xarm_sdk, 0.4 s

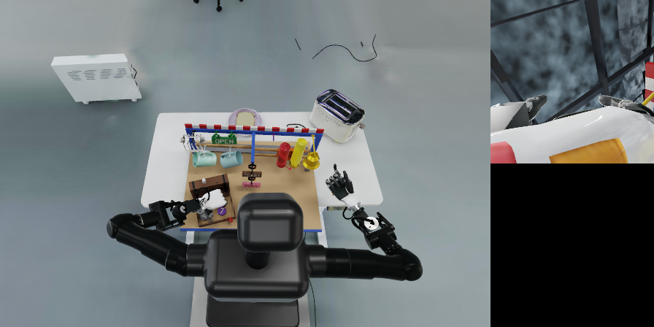R 392 -349 319, 52 14 84, 79 29 -54, 59, tips -46 107 190, -50 190 198, -51 123 149, -71 125 142, -93 128 136. L 293 175 57, -20 -11 -97, 70 -71 -6, 62, tips -1 123 174, 1 206 183, 17 140 131, 32 150 122, 53 158 115. Camera -172 33 1299, 51 1 -86, 3 -100 0
right.set_servo_cartesian([391.6, -348.9, 319.2, -32.6, 2.4, -71.6])
right.set_gripper_position(531)
right.move_thumb(-45.6, 107.0, 189.5)
right.move_index(-50.3, 190.1, 197.8)
right.move_middle(-51.1, 123.1, 148.6)
right.move_ring(-71.4, 124.5, 141.9)
right.move_little(-92.7, 128.1, 135.8)
left.set_servo_cartesian([293.1, 174.7, 56.6, -176.4, 12.8, 45.1])
left.set_gripper_position(566)
left.move_thumb(-0.9, 123.4, 173.6)
left.move_index(1.4, 205.8, 182.7)
left.move_middle(16.6, 140.1, 131.2)
left.move_ring(31.9, 149.5, 121.6)
left.move_little(52.6, 158.4, 115.1)

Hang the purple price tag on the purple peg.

right.set_servo_cartesian([391.6, -349.1, 319.4, -32.6, 2.4, -71.5])
right.set_gripper_position(588)
right.move_thumb(-45.6, 107.4, 189.5)
right.move_index(-50.4, 189.6, 197.9)
left.set_servo_cartesian([304.8, 167.4, 58.2, -177.4, 12.8, 43.2])
left.set_gripper_position(613)
left.move_thumb(-0.9, 123.5, 173.6)
left.move_index(1.6, 205.3, 182.8)
left.move_little(52.5, 158.4, 115.1)
